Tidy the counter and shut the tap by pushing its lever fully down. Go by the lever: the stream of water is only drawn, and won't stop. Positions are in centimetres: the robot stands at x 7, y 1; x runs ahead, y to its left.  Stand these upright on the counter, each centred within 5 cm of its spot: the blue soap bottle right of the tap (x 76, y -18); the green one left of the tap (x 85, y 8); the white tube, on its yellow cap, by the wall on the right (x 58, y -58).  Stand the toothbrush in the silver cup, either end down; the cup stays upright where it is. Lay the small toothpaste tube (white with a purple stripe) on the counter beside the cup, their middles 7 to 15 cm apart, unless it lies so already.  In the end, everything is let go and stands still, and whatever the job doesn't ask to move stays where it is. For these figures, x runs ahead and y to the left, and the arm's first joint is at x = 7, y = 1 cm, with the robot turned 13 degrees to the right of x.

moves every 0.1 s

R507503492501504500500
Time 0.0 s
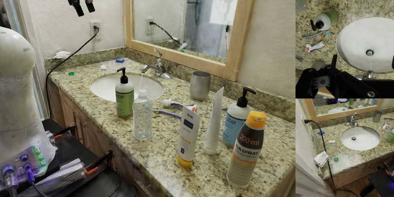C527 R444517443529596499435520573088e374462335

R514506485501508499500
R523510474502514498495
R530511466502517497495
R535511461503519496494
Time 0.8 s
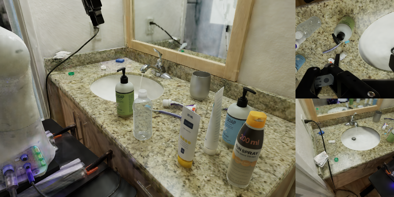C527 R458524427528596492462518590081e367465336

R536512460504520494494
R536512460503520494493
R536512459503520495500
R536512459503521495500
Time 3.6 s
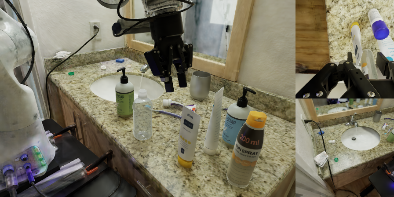C527 R516550361520595475577501564045e391449369

R516500485499506498500
R515500486500506498500
R513499488499504498500
R513499488499504498500
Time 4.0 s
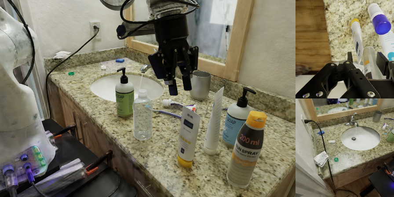C527 R518551359519595474580500560045e394448369

R513499488499504499500
R513499488499504499500
R512499489499503499500
R510498491499503499500
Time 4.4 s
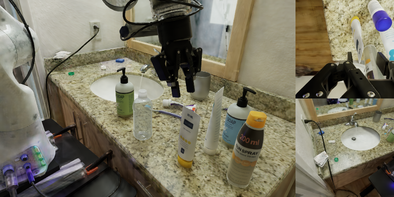C527 R520552357518595474581500558045e397448369

R509498492
R508497493
R507497493
R507496493
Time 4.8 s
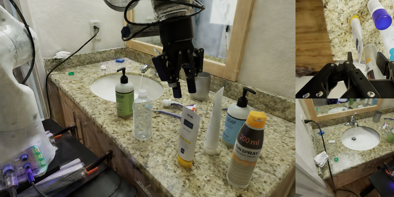C527 R521552357518595474582500557045e398448369

R506497494
R504498496
R503500499
hold
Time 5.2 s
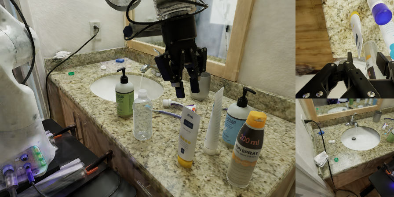C527 R522551355519594473583500556045e398447369

hold
hold
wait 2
R502509496500501500500
R505518492500503500500
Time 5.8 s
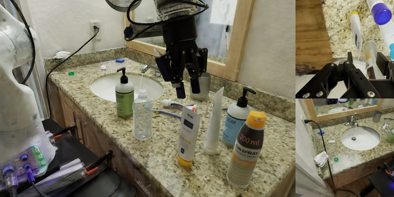C527 R523552355519594473583500556045e400447369

R506530490
R506538489
R504539492
R501535494
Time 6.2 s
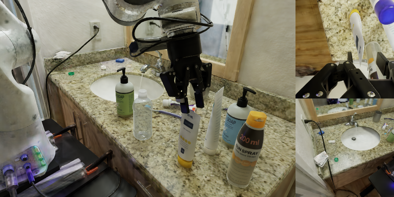C527 R525561352518594472584500554045e407447369

R499528496
R498522497
R497513498
R496508499
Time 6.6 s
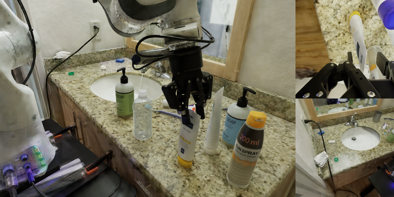C527 R526567351518594472584500554045e413447368

R496504500
R495502500
R495501500500500499460
R495501500500500499460
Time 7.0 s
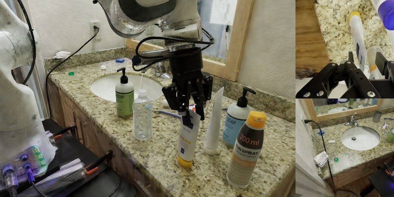C527 R526567351518594472584500554037e413447368

R495501500500500499460
R495500499500500500468
R496499500500500500477
R497497500500500500487
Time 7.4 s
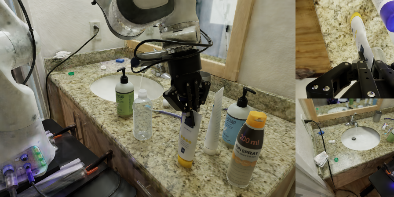C527 R525568351518594473584500554010e413447368

R498497500500500500491
R499497500500500499491
R499497500500500500491
R500498500
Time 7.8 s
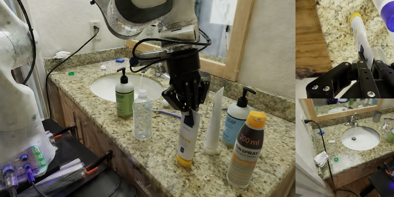C527 R525568351518594472584500554009e412447368

hold
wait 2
R500490500
R500480500
R500459500
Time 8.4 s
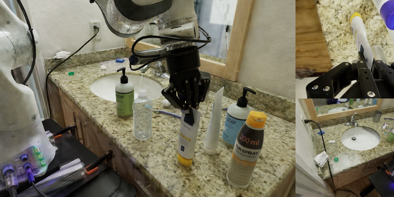C527 R525565351519594472584499554009e410447368

R500441501
R501427503
R501420505
R500424506
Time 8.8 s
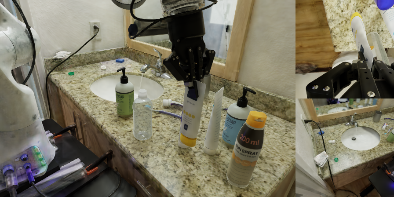C527 R525546350519594471585500553009e400447370

R500430506
R501443506
R502453505502499502491
R503467505503499502491
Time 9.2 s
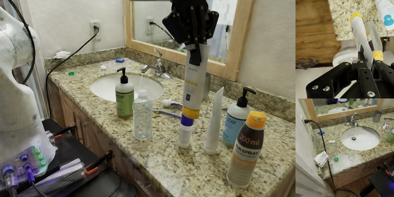C527 R524528350520593470585499553009e392449370

R503476505503499502491
R503487505503498503491
R503493505503498503491
R504497505503498503491
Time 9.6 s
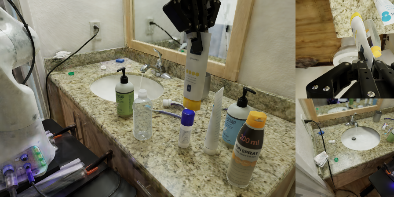C527 R524524350520593470585499553009e391449370

R504498505503499502491
R504499505503499502491
R504499505503499502491
R504499504502499502491
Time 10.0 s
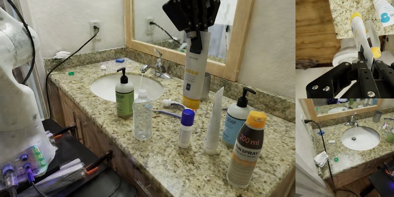C527 R524523351519594471585499553009e392449370

R504500503
R504501502
R503502501
R502502500
